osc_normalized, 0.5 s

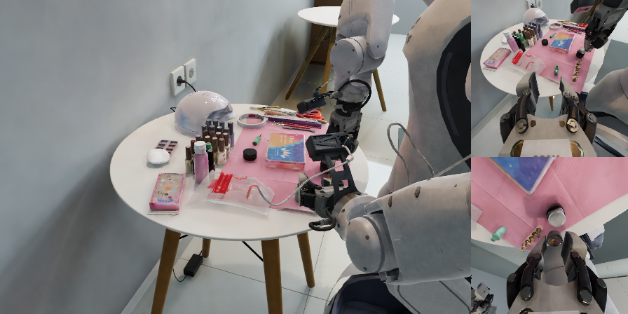R 233 -53 72, 4 -2 -100, -56 -83 -1, 28. L 258 184 124, 55 -79 -26, -82 -57 0, 42. Camera 183 820 554, 30 -81 -51, -94 -35 1

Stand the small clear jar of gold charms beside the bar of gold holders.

[-0.079, 0.005, -0.201, -0.010, -0.002, -0.054, 1.00, 0.000, 0.000, 0.000, 0.000, 0.000, 0.000, 0.34]
